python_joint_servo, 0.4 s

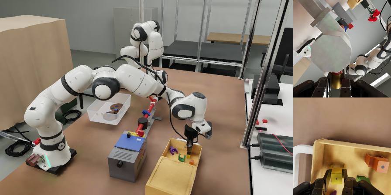R joints 23 53 1 -72 -1 124 18, 670 -230 53, 0 0 -100, 12 -99 0, 33. L joints -47 31 21 -149 -116 74 35, 291 120 173, -6 -99 13, 76 4 65, 21. Camera 767 -1175 890, -31 83 -47, 94 35 0
right.servo_j([0.409, 0.923, 0.015, -1.257, -0.014, 2.157, 0.306])
right.gripper.move(0.033)
left.servo_j([-0.827, 0.542, 0.364, -2.606, -2.032, 1.299, 0.612])
left.gripper.move(0.021)

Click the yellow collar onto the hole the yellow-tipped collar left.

right.servo_j([0.408, 0.896, 0.015, -1.263, -0.012, 2.136, 0.306])
right.gripper.move(0.000)
left.gripper.move(0.000)
